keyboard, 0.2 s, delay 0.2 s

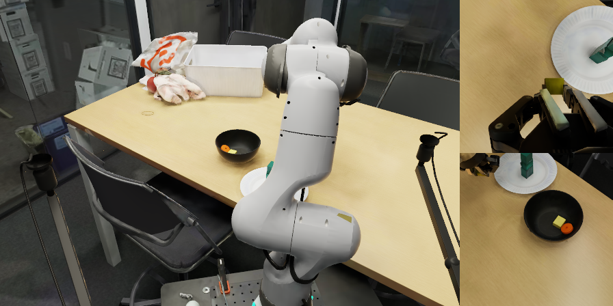R 252 736 1092, 6 92 -39, -99 3 -10, 31. Camera 842, 0 57 82, 100 1 0

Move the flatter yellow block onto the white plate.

> a1 f14 x31
